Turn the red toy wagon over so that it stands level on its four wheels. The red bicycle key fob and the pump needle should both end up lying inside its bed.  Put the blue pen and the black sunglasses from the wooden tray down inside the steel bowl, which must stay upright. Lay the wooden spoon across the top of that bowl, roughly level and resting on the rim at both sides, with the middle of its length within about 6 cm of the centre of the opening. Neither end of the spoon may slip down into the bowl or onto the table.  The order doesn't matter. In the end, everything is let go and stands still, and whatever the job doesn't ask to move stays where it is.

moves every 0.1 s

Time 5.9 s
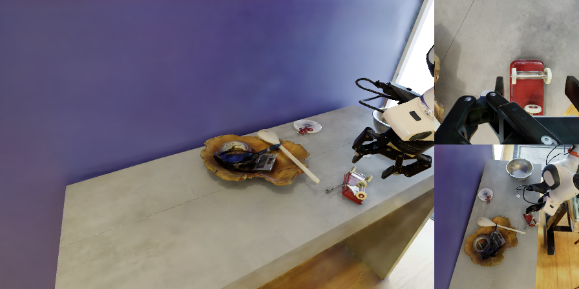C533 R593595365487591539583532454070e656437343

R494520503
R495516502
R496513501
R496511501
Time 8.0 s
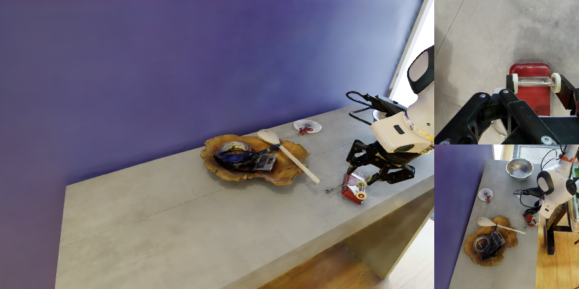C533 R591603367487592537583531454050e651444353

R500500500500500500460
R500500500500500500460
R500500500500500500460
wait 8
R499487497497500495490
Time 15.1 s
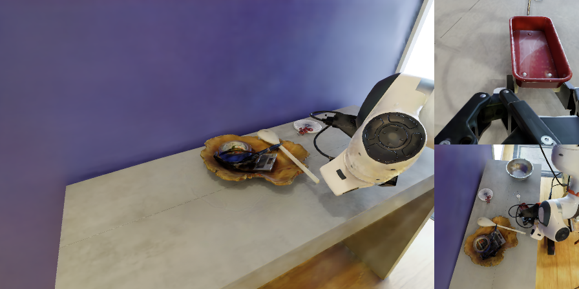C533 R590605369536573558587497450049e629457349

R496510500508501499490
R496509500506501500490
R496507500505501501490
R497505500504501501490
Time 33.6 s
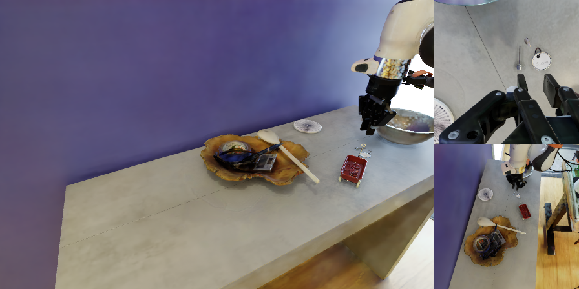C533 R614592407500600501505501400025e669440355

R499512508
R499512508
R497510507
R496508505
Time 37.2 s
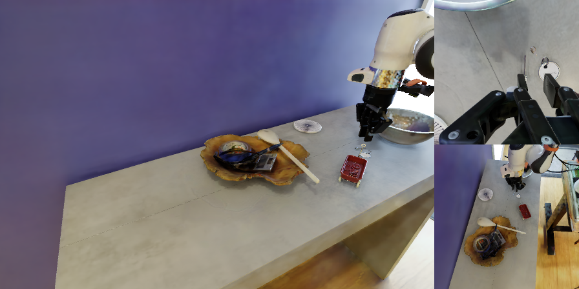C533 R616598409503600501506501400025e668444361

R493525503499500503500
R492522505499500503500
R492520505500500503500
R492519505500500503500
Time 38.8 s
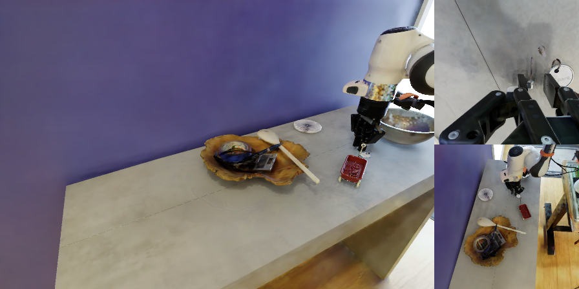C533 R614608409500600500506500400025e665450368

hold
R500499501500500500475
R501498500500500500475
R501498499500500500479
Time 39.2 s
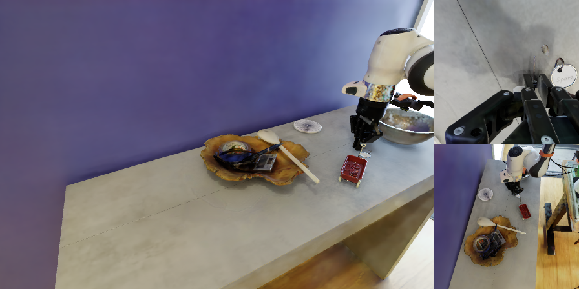C533 R614609410500600500506500400013e665451369

R501498499500500500488
R501498499500500500495
R502498499500500500495
R501498499500500500495
R501498499
R501498499
R501498499
R501498499
R501498498
R501498498
R501498498
hold
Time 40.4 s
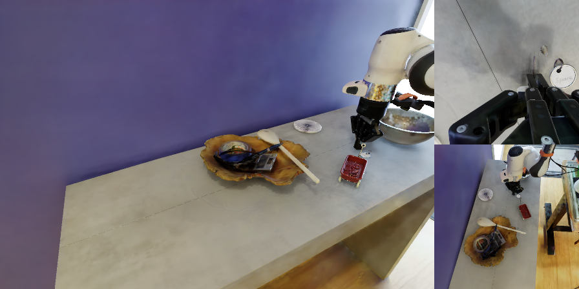C533 R614608410500600500505500400006e665451369

hold
hold
hold
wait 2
R499486500
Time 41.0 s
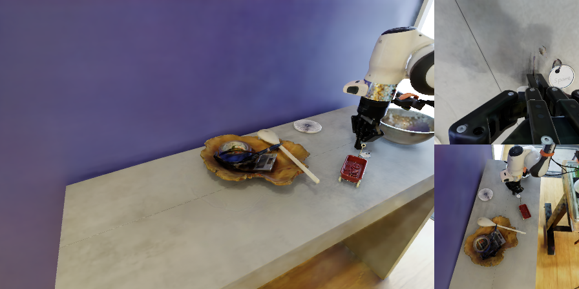C533 R614608410500600500506500400006e665450368

R499472500
R501459500
R504451499
R502451492500495498495
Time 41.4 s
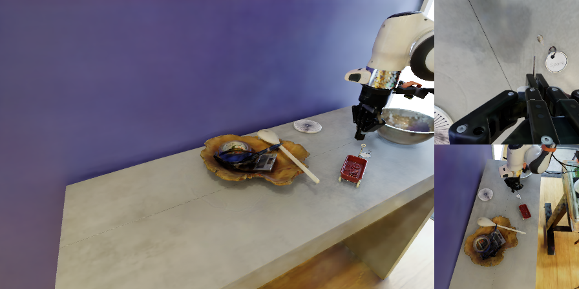C533 R612598410497600500506500400006e669445362

R499453484500491497495
R492462473500486497495
R487470467500481497495
R484479462500478498495
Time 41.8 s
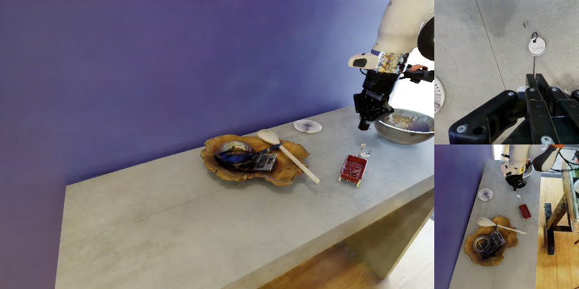C533 R608587404498600501521501402006e669438351

R482485461500476498495
R481490461500475498495
R479493462499474498495
R477496462499474499495
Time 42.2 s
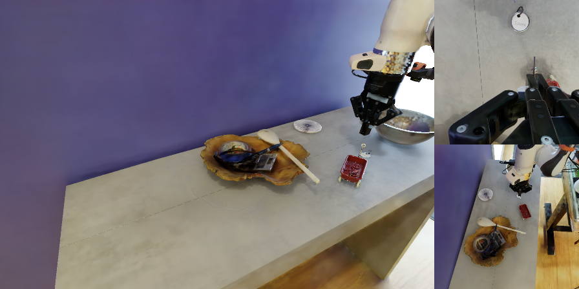C533 R603584393499600501543501410006e667435345

R475498462499474499495
R474500462500474499495
R473502463500474500495
R474508466501476500495
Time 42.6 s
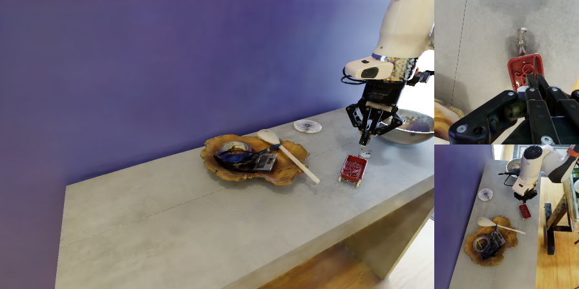C533 R595585379500600500568500426006e665435343

R476513472501479500495
R479514479500484501495
R483520488499491502495
R487523496498497502495
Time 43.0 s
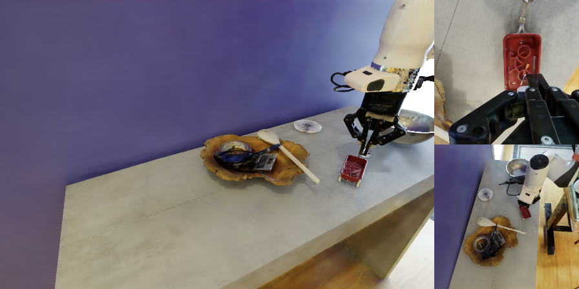C533 R592588372501600502580500439006e662436344

R489524500
R488522501
R486519501
R485516501
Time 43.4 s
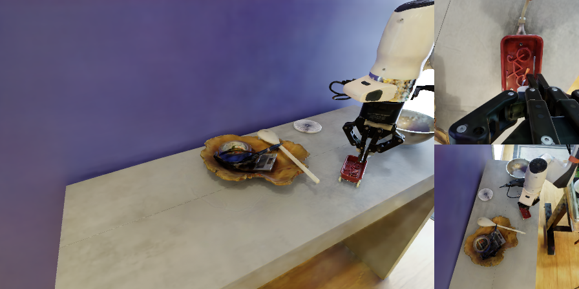C533 R593593372501600501580500440006e661439349

R486512501
R487512501
R487512502
R488511502
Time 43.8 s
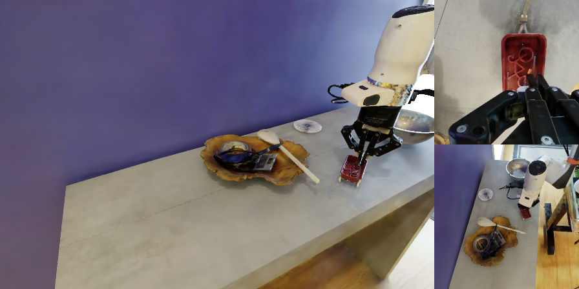C533 R592596372501600500580499440006e660440352

R488510502
R488510502
R488508502
R489507502
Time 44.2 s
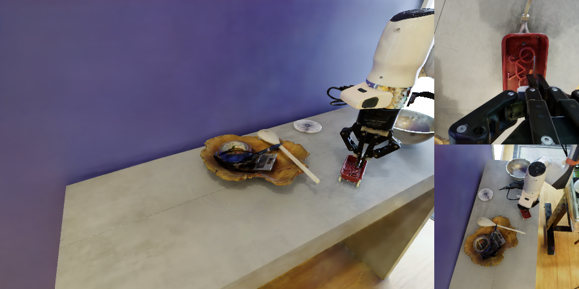C533 R592597372501600500580499440005e659441353

R489506502
R489505503
R489505503
R489505503
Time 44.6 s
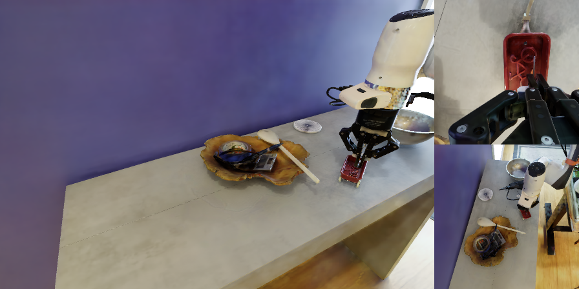C533 R591597372500600500580500440005e658442353

R491505502
R494504501
R497502500
hold
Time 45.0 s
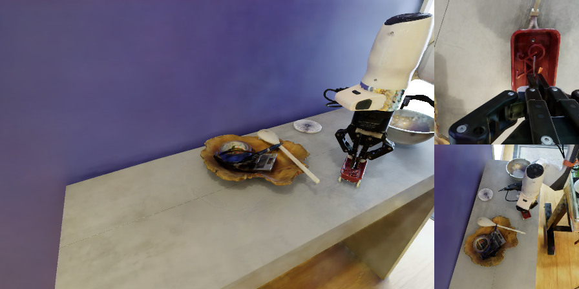C533 R589598372500600499579500439005e657443355

hold
hold
hold
hold
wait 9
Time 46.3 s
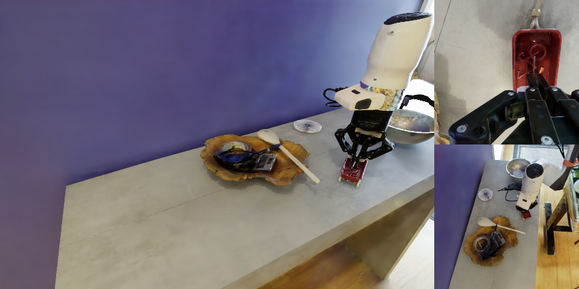C533 R589598373499600500579500439005e657443355

hold
hold
hold
hold
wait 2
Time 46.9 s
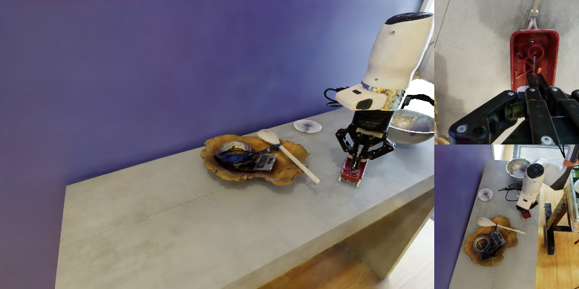C533 R589598372500600500579500439005e657443355

R499500500500500500514
R499499500500500500513
R499499500500500500512
R500498500
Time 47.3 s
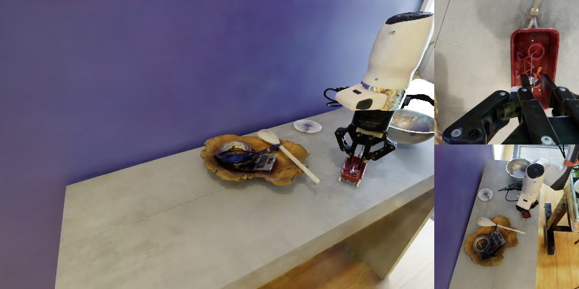C533 R589598372499600500579500439019e658442354

R500484501
R500471501
R493463501500503499500
R489461503501506498500
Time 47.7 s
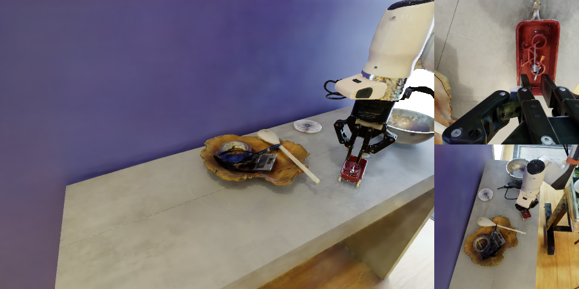C533 R586591372497600500577502437019e660440351

R478470502501511497505
R469479502500514498505
R460488502499518498507
R455494501497520498500
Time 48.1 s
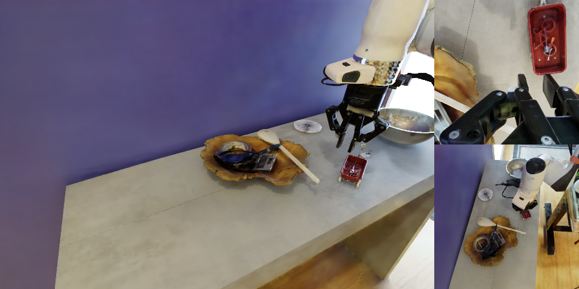C533 R578583373498600504568504427025e659438346

R451500500496521498505
R449505500495522499500
R449509501495522499505
R449511502495522498500
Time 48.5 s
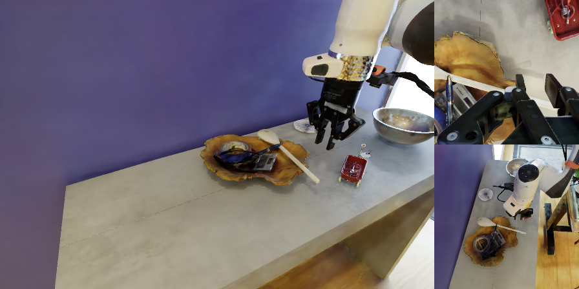C533 R564581373497600503551504414031e653441349

R450512503496522498506
R449512503496522498500
R450513503497522497505
R450513504497522497500
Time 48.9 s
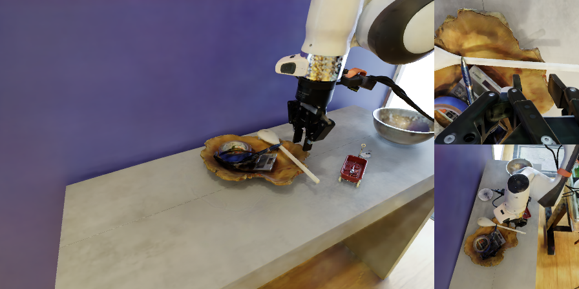C533 R549581373497600502531503405037e645447352

R450513504497521497505
R450513505497521497500
R450514505497522497505
R450514504497522497500
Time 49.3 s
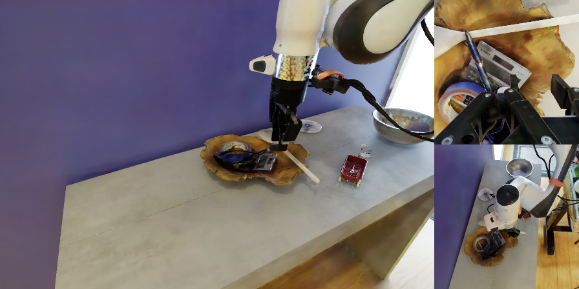C533 R535581373497600503511503401043e637454354

R465515503497516496500
R468515502497514496500
R471515503497514496500
R472514503497514497500
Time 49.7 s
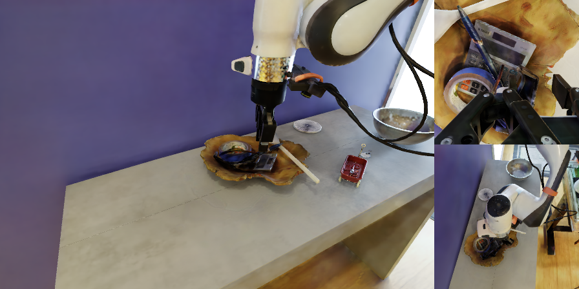C533 R526581374497600503498503400044e631459354

R480514502497510497500
R483514501497509497506
R486514501497508496506
R487514501497508496500
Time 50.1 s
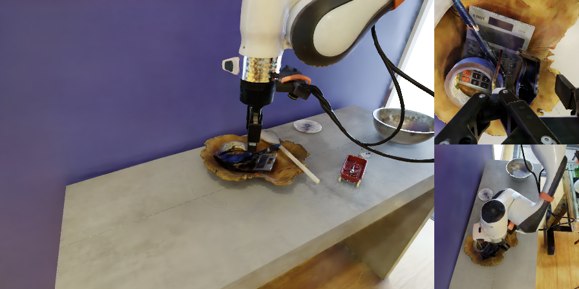C533 R519581374497600503489503401050e627463354

R488513501497507496500
R490514500497506496500
R491514500497506496500
R492514500497506496500
